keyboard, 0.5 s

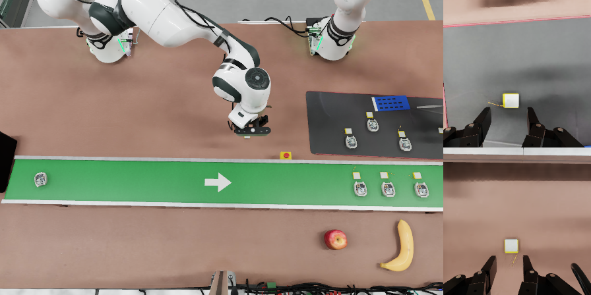R 91 979 428, 0 100 0, -100 0 -2, 38. L 920 993 444, 0 100 -1, -99 0 11, 50. Camera 1055, -1 94 33, 100 2 0

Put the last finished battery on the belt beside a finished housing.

L> a1 s1 x1
